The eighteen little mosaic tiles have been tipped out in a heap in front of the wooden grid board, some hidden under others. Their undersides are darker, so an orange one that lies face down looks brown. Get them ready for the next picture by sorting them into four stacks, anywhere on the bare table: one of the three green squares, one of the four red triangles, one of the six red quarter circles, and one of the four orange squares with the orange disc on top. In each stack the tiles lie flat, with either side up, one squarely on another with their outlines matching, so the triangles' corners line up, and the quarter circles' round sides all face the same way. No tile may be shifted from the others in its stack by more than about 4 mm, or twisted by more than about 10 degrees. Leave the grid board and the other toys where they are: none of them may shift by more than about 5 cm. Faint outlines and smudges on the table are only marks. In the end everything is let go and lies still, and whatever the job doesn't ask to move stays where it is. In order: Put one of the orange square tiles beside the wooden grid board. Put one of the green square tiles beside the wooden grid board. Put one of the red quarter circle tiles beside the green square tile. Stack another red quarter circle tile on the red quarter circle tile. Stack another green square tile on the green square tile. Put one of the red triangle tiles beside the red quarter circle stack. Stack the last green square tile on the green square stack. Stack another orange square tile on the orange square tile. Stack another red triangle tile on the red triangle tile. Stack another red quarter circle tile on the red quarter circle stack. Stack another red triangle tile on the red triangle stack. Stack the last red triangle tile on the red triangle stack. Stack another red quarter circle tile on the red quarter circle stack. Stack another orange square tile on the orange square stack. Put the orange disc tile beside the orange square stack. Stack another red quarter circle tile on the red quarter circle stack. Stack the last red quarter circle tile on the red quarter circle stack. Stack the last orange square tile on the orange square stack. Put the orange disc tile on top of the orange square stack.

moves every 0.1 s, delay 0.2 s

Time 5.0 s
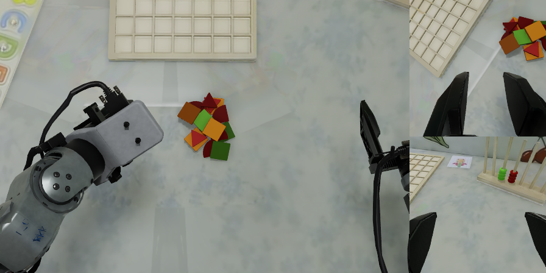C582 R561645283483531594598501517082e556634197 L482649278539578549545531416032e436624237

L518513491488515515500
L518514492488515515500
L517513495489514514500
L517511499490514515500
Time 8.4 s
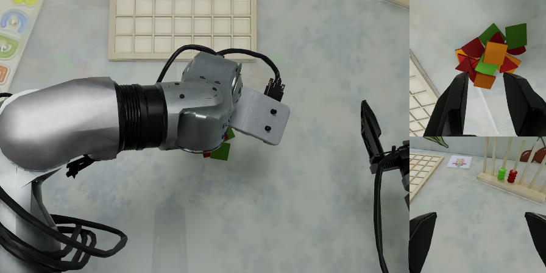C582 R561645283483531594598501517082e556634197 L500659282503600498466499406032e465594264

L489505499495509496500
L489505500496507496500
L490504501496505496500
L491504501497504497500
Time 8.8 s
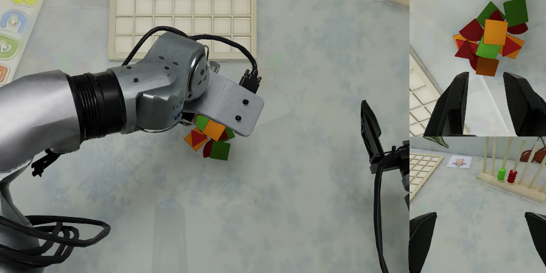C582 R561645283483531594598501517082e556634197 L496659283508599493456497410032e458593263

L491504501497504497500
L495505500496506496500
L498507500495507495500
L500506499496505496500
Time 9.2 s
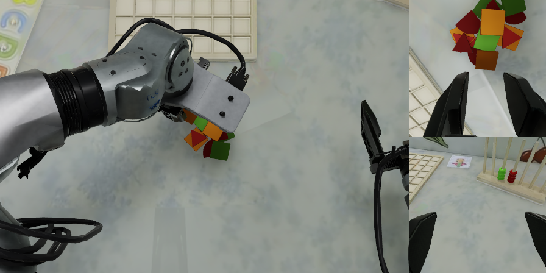C582 R561645283483531594598501517082e556634197 L494660284513598488450496413032e455594263

L499504499498503498500
L500502498
L499502498
L498503498
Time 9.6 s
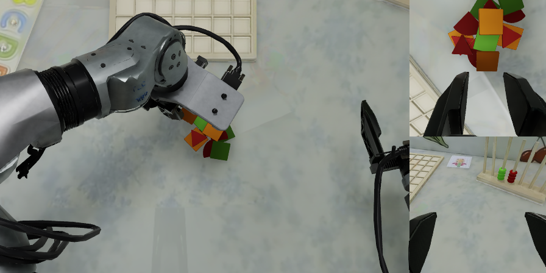C582 R561645283483531594598501517082e556634197 L494661284515598486447496415032e455596263

L499503497
L499502498
hold
hold
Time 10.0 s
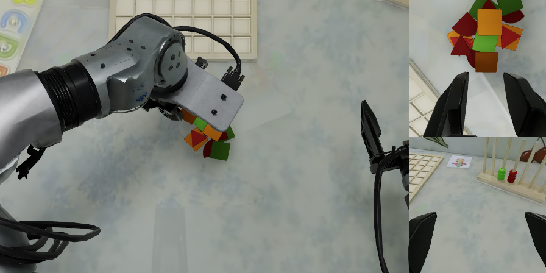C582 R561645283483531594598501517082e556634197 L494661284515598485447495415032e455596262

L500506499
L501510499
L502512500
L502509501502500499500
L502508501
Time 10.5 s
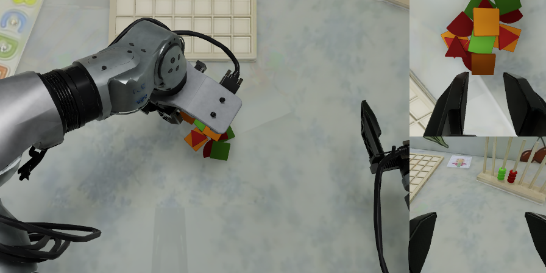C582 R561645283483531594598501517082e556634197 L494664283514598484447494415032e455597262

L502507500
L502507500
L502506499
L502505500
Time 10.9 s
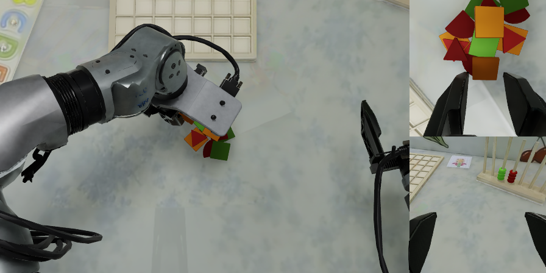C582 R561645283483531594598501517082e556634197 L494667283515598485447495415032e455599262

L501503500
L501502501
hold
hold
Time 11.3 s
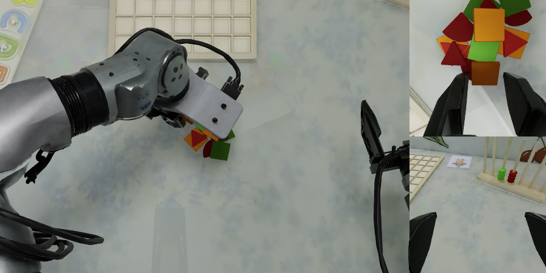C582 R561645283483531594598501517082e556634197 L495668282515598485447496415032e456600263

hold
hold
L502500500500501500483
L502499500500501500483
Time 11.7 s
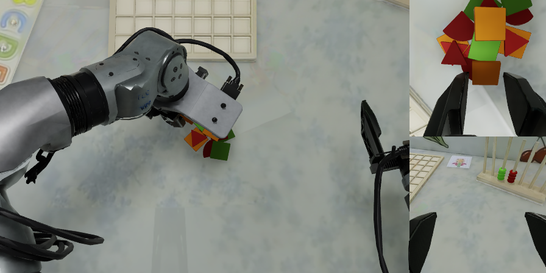C582 R561645283483531594598501517082e556634197 L495668283515598486447496415029e456600263

L501500500500500500490
L500499500500500500492
L500499500500500500492
L500499500500500500492
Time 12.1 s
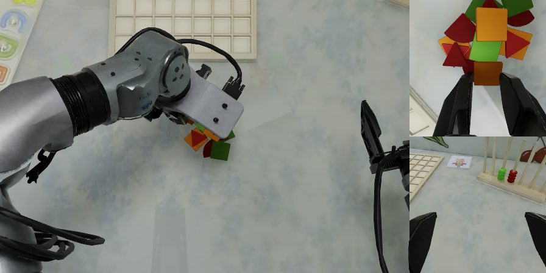C582 R561645283483531594598501517082e556634197 L495668283515598486447496415024e456599263

L500492501
L499485501
L492484498503506501490
L486488493505512502490
L474494486505515504490
L467498483505515504490
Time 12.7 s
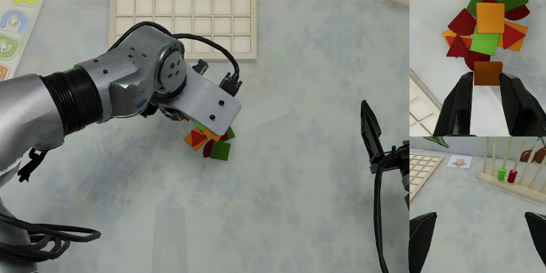C582 R561645283483531594598501517082e556634197 L492664283513598488443498418024e452596262

L468499483505513503490
L469500482504513503490
L467501481504513503490
L464502480504513503490
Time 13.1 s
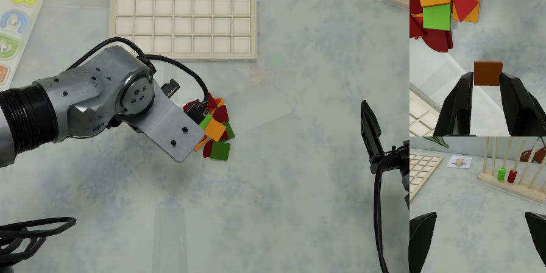C582 R561645283483531594598501517082e556634197 L479663277507600493431499428024e442592257

L475501485503510502490
L475503484502511503490
L474504485502511503490
L470505484503511503490
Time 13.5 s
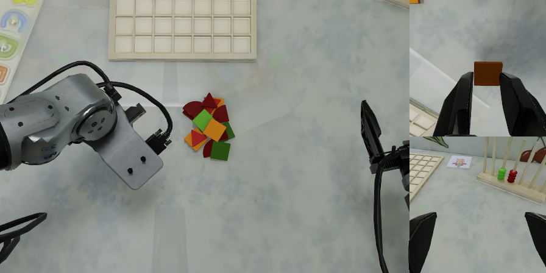C582 R561645283483531594598501517082e556634197 L470663273503600496424500435024e436590251

L481504487502509502490
L485506489502510503490
L488508491502511503490
L487508492502511504490
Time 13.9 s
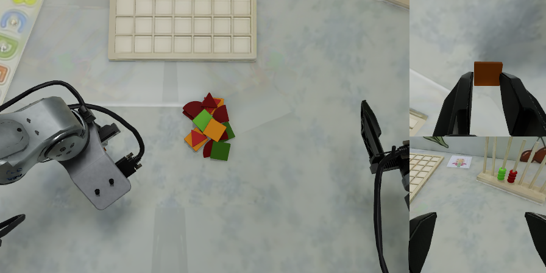C582 R561645283483531594598501517082e556634197 L461665269500600499418499443024e431589247

L491507492501508503490
L495508493499505502490e497507497
L498510495e498508499
L499510499
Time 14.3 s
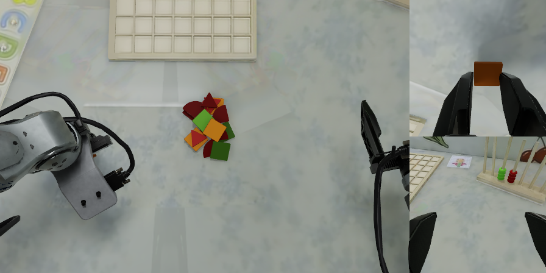C582 R561645283483531594598501517082e556634197 L458667267496600502412498452024e430590246

L499508503
L499509500
L500508499
L499505498
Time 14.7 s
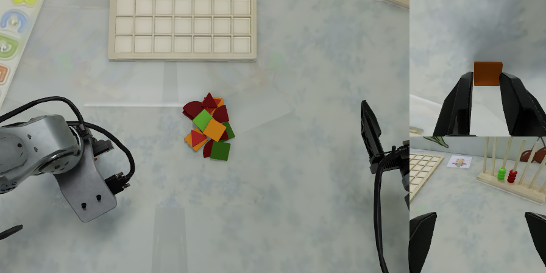C582 R561645283483531594598501517082e556634197 L458670267496600501412497453024e430592246

L499503498
L499502498
L499502497
L499502497
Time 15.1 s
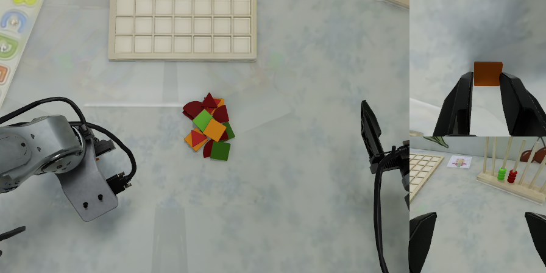C582 R561645283483531594598501517082e556634197 L458671267496600501412497453024e431592246

L499502497
L499501498
hold
hold
hold
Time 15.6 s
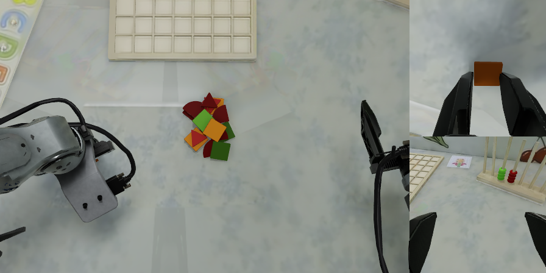C582 R561645283483531594598501517082e556634197 L458671267496600501412497453024e431592246

L499500500500499500514
L500500500500499500508
L500500500500500500505
hold
hold
